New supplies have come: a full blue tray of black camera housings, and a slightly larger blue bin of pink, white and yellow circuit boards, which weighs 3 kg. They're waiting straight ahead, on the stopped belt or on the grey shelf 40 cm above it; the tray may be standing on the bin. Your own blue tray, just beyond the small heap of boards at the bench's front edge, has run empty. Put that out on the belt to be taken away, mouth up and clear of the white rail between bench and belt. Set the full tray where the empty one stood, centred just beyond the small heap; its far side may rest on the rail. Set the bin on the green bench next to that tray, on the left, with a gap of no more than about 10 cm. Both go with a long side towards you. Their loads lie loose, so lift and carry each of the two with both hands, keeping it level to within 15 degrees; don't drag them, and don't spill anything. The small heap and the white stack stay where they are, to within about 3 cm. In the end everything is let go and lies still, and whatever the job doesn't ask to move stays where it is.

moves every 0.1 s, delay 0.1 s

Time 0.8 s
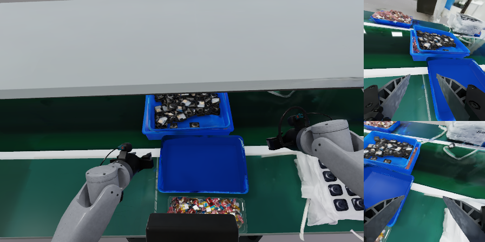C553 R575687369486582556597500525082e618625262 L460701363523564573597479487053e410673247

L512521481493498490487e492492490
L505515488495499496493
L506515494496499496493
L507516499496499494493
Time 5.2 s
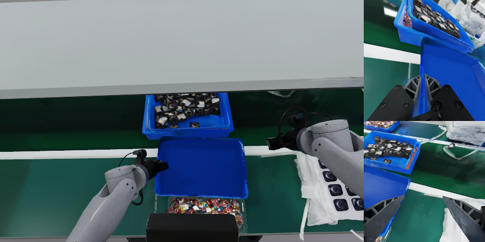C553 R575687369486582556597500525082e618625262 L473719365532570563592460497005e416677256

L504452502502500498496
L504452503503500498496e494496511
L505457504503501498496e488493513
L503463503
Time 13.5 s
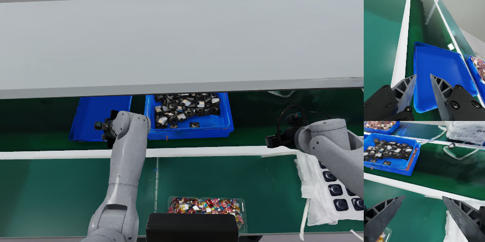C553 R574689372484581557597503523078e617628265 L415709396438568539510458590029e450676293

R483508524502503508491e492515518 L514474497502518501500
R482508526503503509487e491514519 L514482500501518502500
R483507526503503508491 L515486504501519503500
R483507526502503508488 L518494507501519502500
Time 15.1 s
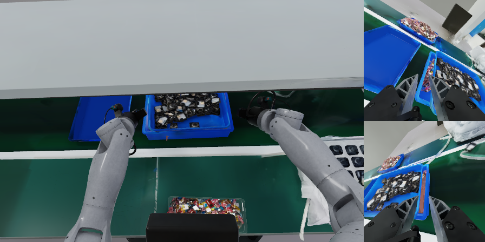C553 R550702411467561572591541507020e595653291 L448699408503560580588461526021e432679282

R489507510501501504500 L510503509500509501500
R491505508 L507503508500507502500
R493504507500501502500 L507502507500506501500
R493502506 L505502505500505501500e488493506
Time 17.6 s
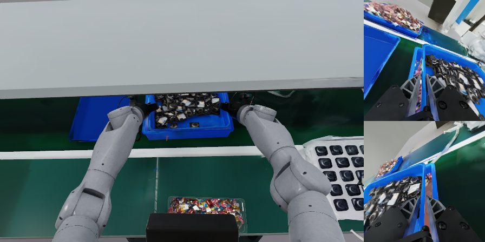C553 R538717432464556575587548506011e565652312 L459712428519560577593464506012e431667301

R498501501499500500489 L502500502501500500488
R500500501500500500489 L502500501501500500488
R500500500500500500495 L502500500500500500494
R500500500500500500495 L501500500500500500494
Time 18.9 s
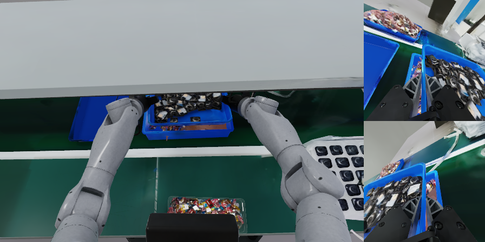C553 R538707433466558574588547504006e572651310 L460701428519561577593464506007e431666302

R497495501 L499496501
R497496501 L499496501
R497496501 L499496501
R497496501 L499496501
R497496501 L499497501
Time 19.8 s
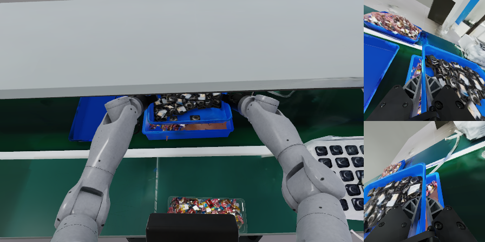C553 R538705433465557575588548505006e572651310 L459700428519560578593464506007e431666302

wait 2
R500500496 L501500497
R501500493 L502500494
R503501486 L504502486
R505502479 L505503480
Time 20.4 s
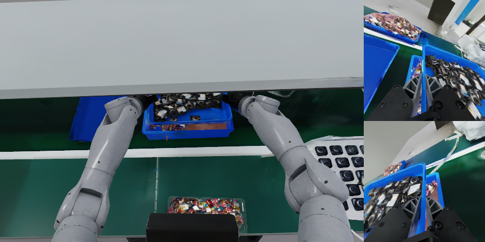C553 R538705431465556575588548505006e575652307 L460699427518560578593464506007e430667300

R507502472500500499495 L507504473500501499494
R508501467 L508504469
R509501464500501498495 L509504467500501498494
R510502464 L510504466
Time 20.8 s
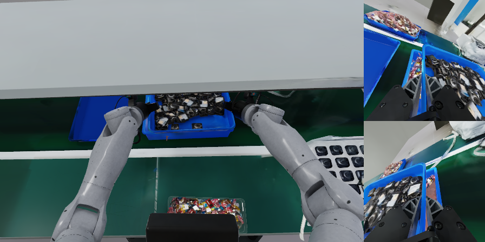C553 R540704421466557575588547504006e585656298 L462700417519559578593463505007e428672292

R509502464 L509504466
R509502463 L509503466499501499494e490508472
R509502463500500498495 L509503466e488506472
R509502463 L509503466500501499494
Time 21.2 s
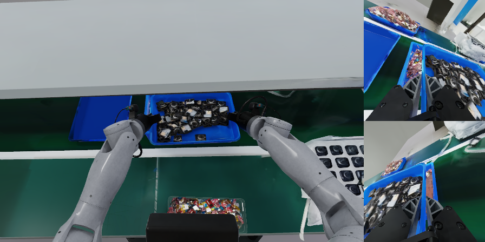C553 R543703407467557576589546504006e594657287 L464700404521559578592461505007e426677281

R509503463 L509505466
R509503463499500498495 L509504466500501499494
R509502463 L509503466
R509502463500501498494 L509503466500501499494
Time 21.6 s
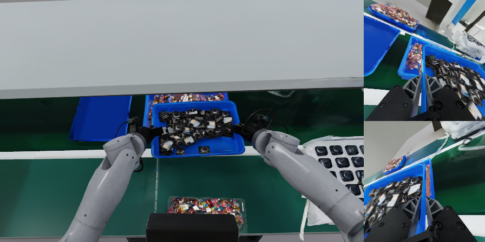C553 R545703394469557576589545503006e602654276 L467701391522559578592460504007e422679270

R509503463 L509504465500501498494
R509503463 L508504465
R509503463 L509503465500501499494
R509503463499500498495 L509503466
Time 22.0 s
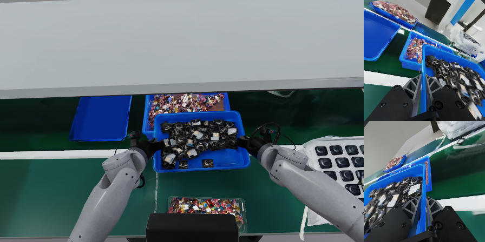C553 R548702380470557577590544503006e609648267 L469701377524558578591459503007e420679258

R509504465 L508505468499502499494
R509506468499500498495 L508506471
R506505479 L505505481
R505511486 L504510487
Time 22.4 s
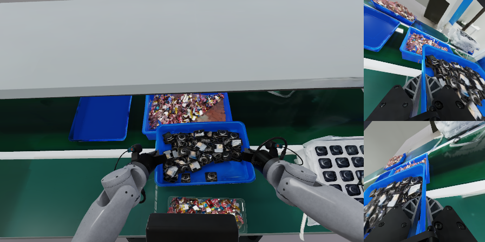C553 R550702368471557577590543502006e614641260 L472703366525558577591458502007e418678249

R504515489 L504514489500500499494
R504515490500500498494 L503514491
R503515494 L502514495
R503514498 L502513498
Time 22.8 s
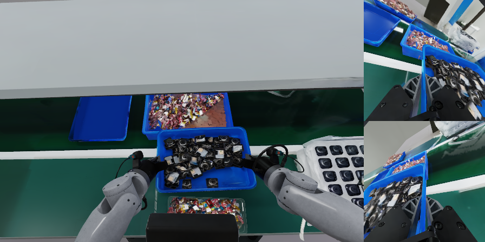C553 R551706365472557577591542502007e615639259 L472706363526557578590457502007e417677245

R502514499 L501512499500501500494
R502512499 L501510499
R501510499 L501509499
R502510500 L501509499
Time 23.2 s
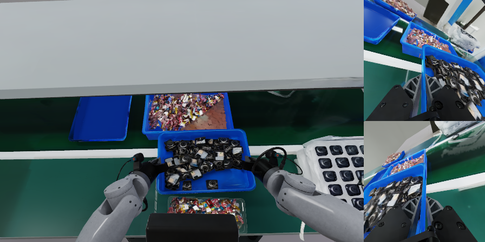C553 R551709365472557577591542502007e614641259 L473710363526557578590457501007e417677245

R502510500 L501508499
R502510500 L501508499
R502507500 L501506499
R502505499 L501504499
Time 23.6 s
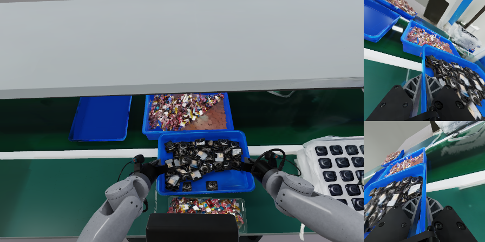C553 R551712365471557577591542502007e613643259 L472712364526557578590457501007e417677245

R502503500 L502502499
R502503500 L502501499
R502503499 L502501499
R502502499 L502501499
R502502500
R502502500
R502501500
hold
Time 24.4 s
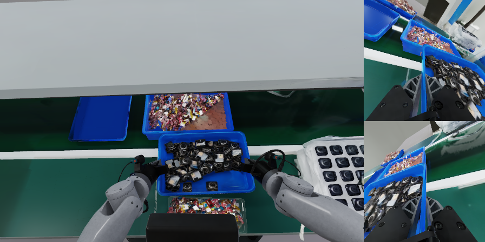C553 R551713365472558577591541502006e613643259 L473713363526557578590457501007e417677245

hold
R501503501 L500503501
R501505501 L500505501
R500511502501501501494 L499510503501500501494
R500516503 L499514505
R499519503 L498517505
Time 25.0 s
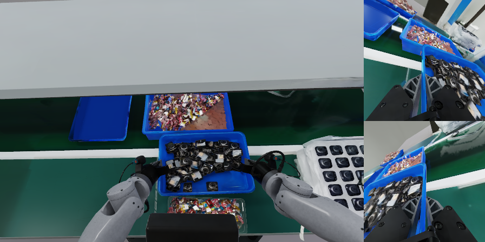C553 R551716365472557577591542502006e612645259 L473716364527557578590457500007e417677245

R499516504 L498515505501500501494
R499511504501501501494 L498510504
R499509503 L498509503
R499507503 L498508503
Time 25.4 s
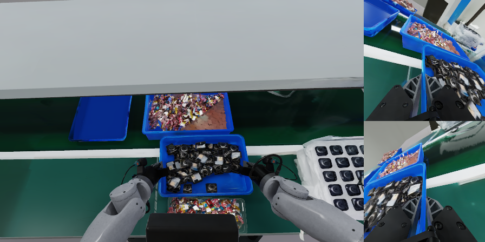C553 R551722366472556578591542502006e610649260 L473721366526556578591458500007e418678247

R499507503 L498508503
R499505504 L498506503
R499504503 L498505503
R499504503 L499505503
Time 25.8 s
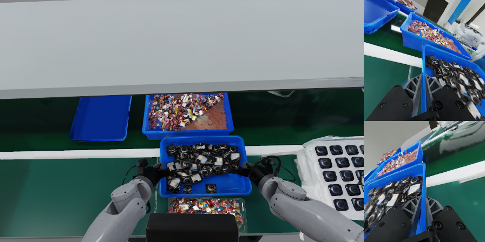C553 R551725367472556578591542502006e609652260 L473724366526556578591458500007e418678247

R499504503 L499505503
R499502503 L498503502
R499500502 L498501501
R499499502 L498500501
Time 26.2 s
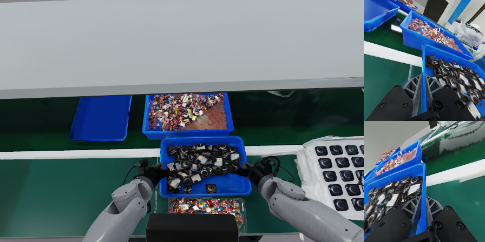C553 R551726368473556578591542501006e608653261 L473726367526556578591458500007e419678248

R499499501 L498500501
R499499501
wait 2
R499499501500500500524 L499500501500500500524
R499499500500500500524 L499500501500500500524
R500500500500500500518 L499500500500500500519
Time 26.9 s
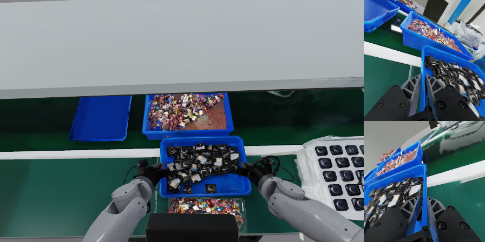C553 R551726368472556578590543502019e608653261 L473725367527556579591458499019e419678248

R503503499
R503503499
R503502499
R502502499
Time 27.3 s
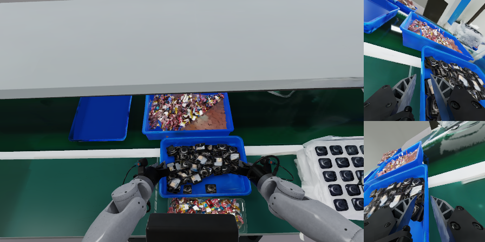C553 R551726368472555578590543502029e608653261 L473725367526556579591458499029e419678248

R503499498 L498498498
R504495497 L497495497
R507487495 L495487495
R509481494 L493481493
R511478497 L490477497
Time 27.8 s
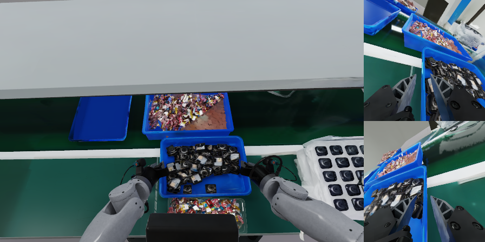C553 R553723367472556578590543502029e610650260 L471722366526556578591458500029e417677247

R510478500500499498500 L489478500
R505482509 L488482510500500502500
R501485518500500497500 L488486518500500504500
R495488528501500497500 L488489528501499504500
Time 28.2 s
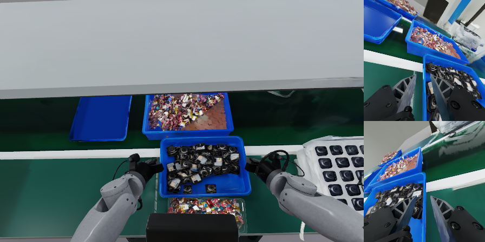C553 R556716368473557577591540502029e612645260 L467715367526557578591459500029e415676248

R491491534501500497500 L488493532500499504500
R490493536501500498500 L490494534500500504500
R488492536501500498500 L491493535500500504500
R489493536501500497500 L490494535500500504500
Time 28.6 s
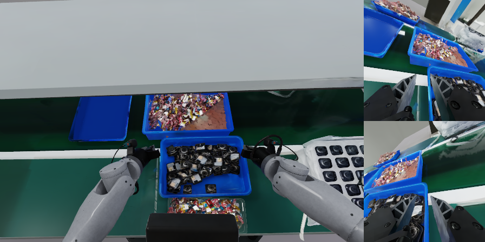C553 R554714380476559577593536502029e608651266 L463712380522559578594465500029e416677258

R488492536501500497500 L490494535500500504500
R489493536501500497500 L490494534500500504500
R488493536501500497500 L491494534500500504500
R488493536500500497500 L491494534500500504500
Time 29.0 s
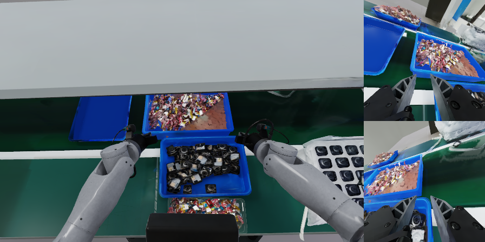C553 R552712394480560577595530501029e601656276 L459711393518560578596471501029e418676270

R487492536500499498500 L491494534500499504500
R491493523 L495496521
R492496519501500499500 L496498518500500502500
R493500519500500497500 L495501519
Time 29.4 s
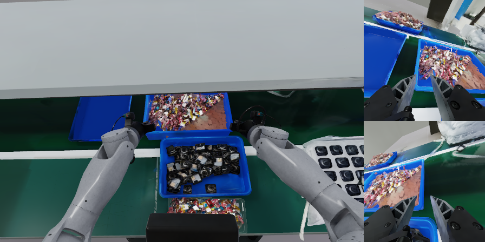C553 R549710405481561577596528502029e595658285 L456709404515561578597475502029e420674280

R491499521 L493499521500500503500
R493497513 L497499512
R494499510500499499500 L498501509
R494501510 L498503509499501501500
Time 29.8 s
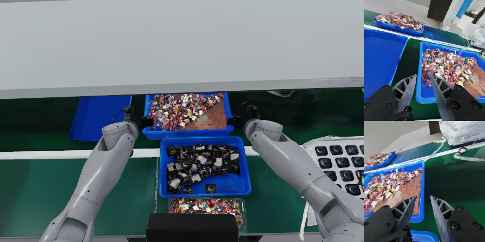C553 R548711411483561577597525501029e590658290 L454709410513561578597477502029e421673285

R494501511500500499500 L496502510
R494500509 L498500509500500501500
R495500507 L498501507
R496500505500499499500 L500501505
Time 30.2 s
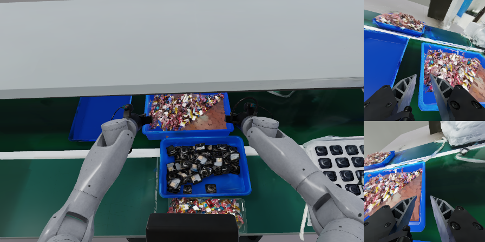C553 R547711414484562577597524501029e588658294 L452710413512562578598479502029e421671288

R497501505 L499501505500500501500
R496501505 L499501505
R496501506500500499500 L499502506500500501500
R496500504 L500501504
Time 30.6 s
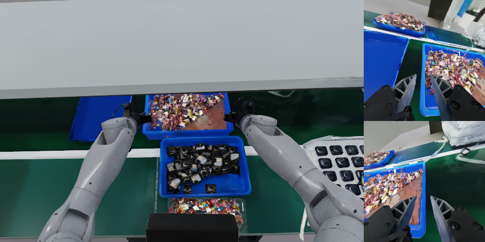C553 R546712416484562577597523502029e586658295 L451711415511562578598480502029e421671290

R497499501 L502500502
hold
hold
hold
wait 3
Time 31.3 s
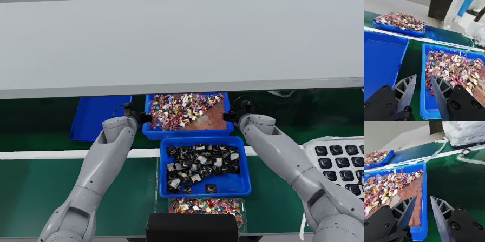C553 R545712417485562577598522502029e585658296 L451711416511562578598480502029e422670291

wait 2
R499504506 L500505505
R498508512 L501509511
R496515521 L502515519
R494518527 L503518525
R494519527 L503519525
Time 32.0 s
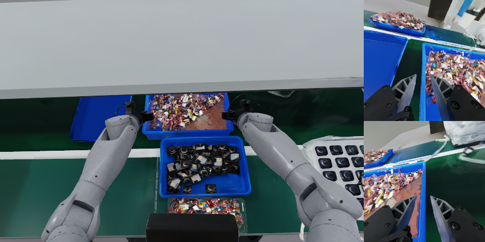C553 R545717423485562577598522502029e579657301 L452715421511562578598480502029e425668295

R492516525501500500500 L503518523
R493513519 L502514518
R493511515 L501511514
R495506510 L501506509
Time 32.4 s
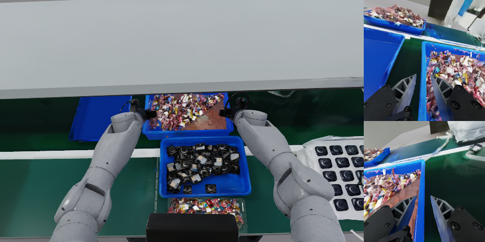C553 R544723431484562577598522502029e567655309 L453722429511562578598480502029e432664304

R496502505 L501503505
R497500502500499500471 L500501501500500500471
R499500500500500500471 L500500500500500500471
R500499500500500500484 L500499499500500500483
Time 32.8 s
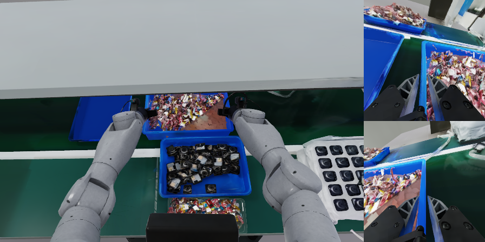C553 R543724433484562577598522503012e561653312 L453723431511562578598480502013e434662306

R500499500500500500493 L502499499500500499492
R500499500500500500493 L502499499501500499492
R500499499500500500493 L502498499501500499492
R500496501 L502495501
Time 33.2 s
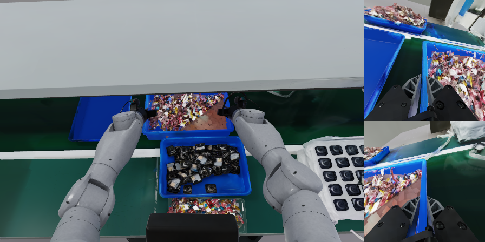C553 R543724433485562577598521502008e561653312 L453723431510562578598481503009e434663306

R500492503 L502492503
R500480506 L501479506
R500467509 L501467509
R499453512504500502493 L501453512503500500492
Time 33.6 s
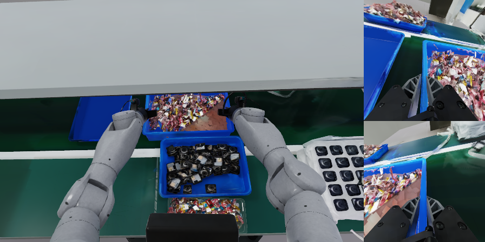C553 R543723432485565575598520502008e564653311 L453722430510565575598481503009e433663306

R498444513505500502493 L500443513504500500492
R498449512505500502493 L500448512505500499492
R498457510504500502493 L499457510505500499492
R498471508504500502493 L499471508504500499492
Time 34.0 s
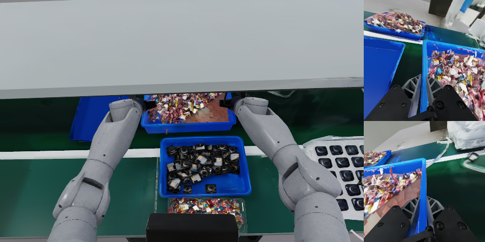C553 R544711433485565575598520502008e571652310 L454710431510565575598481503009e431661306

R497479509504500502493 L499478508505500499492
R497483509504500502493 L499482508504499499492
R497483508504500502493 L499483507504499499492
R498483508504500502493 L499484507504499499492
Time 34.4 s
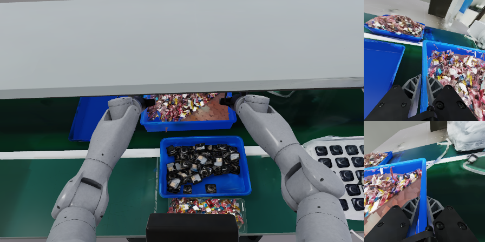C553 R544709433485565575598521502008e572651310 L454707431511565575598481502009e430661306

R498483508504500502493 L499484507504500499492
R498487507 L499488506
R498491505 L499492504
R499495503 L500496502
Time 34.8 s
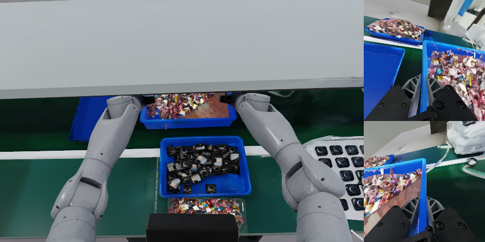C553 R543706434484562577598522502008e572651310 L453704432511563577598480502009e430661306

R499498501
hold
hold
R497500497 L498500497
R496500494 L497500494
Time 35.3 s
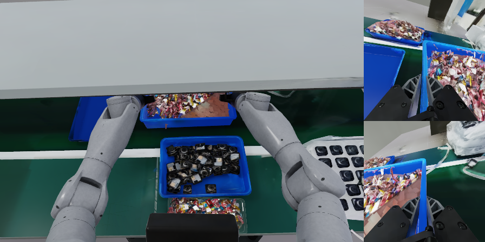C553 R543705435484562577598522502008e572651310 L453703433511562578598480502009e429661306

R491501486 L493501486
R489504480 L490504480
R484504473 L485504474
R482505468 L483504469
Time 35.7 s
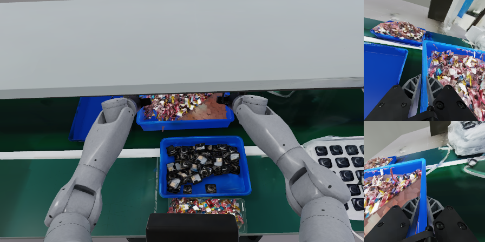C553 R540703430485561578598522502008e575653307 L450702428511562578598480502009e425664301

R480505466 L481504467
R480505466 L481504467
R480504466 L481504466
R480504465 L481503466
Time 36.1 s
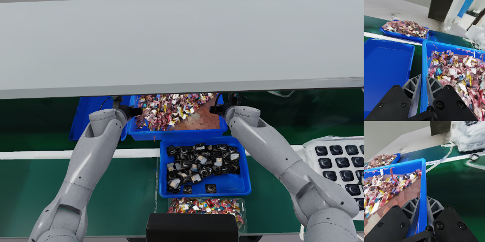C553 R532704419485561578598522502008e580658300 L442702416511562578598480502009e416667290

R480504465 L481504466
R480504465 L480504467
R480504466 L480504466e476493468
R479503466 L480503466e476491467
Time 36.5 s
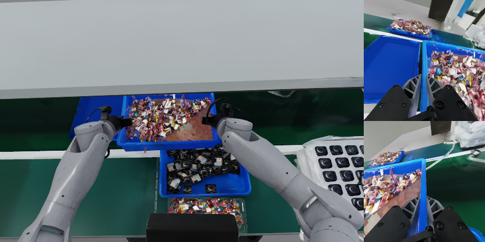C553 R524704406485561578598522502008e582662294 L434702404511562578598480502009e408668278

R479504465 L479504466
R479504465 L479504466
R477504466 L477504467
R475504468 L475504469
